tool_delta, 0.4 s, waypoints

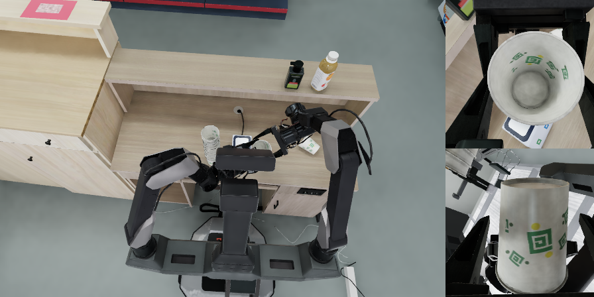R 156 874 452, -84 50 -19, 46 51 -73, 82. L 147 851 433, 75 25 62, 46 48 -75, 67. Camera 1158, 1 89 46, 100 -1 0

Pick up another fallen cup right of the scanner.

R510505456494506485501 L491494489500500500491
